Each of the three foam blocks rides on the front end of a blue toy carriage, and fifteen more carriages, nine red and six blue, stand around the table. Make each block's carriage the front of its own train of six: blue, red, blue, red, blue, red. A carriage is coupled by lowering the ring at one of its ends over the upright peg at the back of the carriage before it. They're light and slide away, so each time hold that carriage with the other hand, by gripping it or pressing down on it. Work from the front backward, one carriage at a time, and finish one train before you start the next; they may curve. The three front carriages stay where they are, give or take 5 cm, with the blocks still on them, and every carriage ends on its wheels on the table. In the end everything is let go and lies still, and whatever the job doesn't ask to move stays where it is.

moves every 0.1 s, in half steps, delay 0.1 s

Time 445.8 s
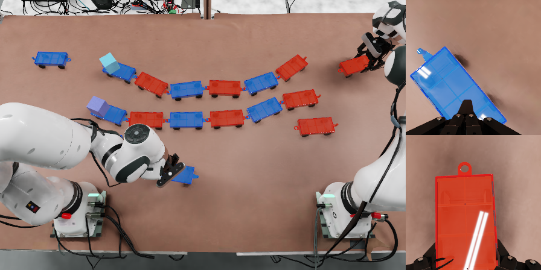C570 R688756431478597494471499596072e648634343 L461748300512599488421502438000e392590285

R506502496 L496524496
R506502496 L496524496
R506502496 L496524496
R506502496 L496524496
R506502496 L496524496
R506502496 L496524496
R506502494 L496524496
R504502494 L496524496
R502502494 L496524496
R500502492 L496524496
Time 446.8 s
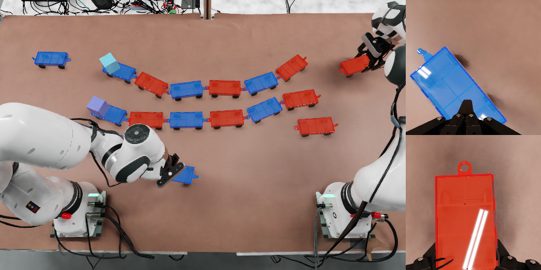C570 R689756431480598494469499595072e648633343 L461748300512599488421502438000e392590285

R498502492 L496524496
R498502492 L496524496
R498502492 L496524496
R498500492 L496524496
R498502492 L496524496
R498502492 L496524496
R500482492 L496524496
R500464494 L496524496
R496434492 L496524496
R492406490 L496524496
R488412488 L496524496
R470408473 L496524496
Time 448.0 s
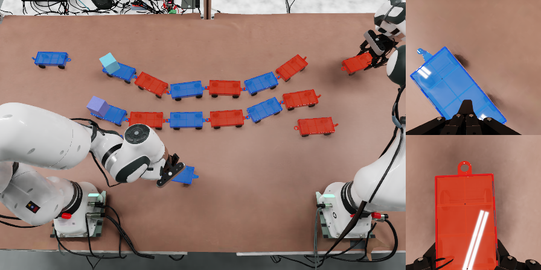C570 R690751432481598495468499595072e648631342 L461748300512599488421502438000e392590285

R453412459494502502490 L496524496
R439412449494502502490 L496524496
R443428453494504500490 L496524496
R435438445494504500490 L496524496
R427448437494504500490e467424443 L496524496
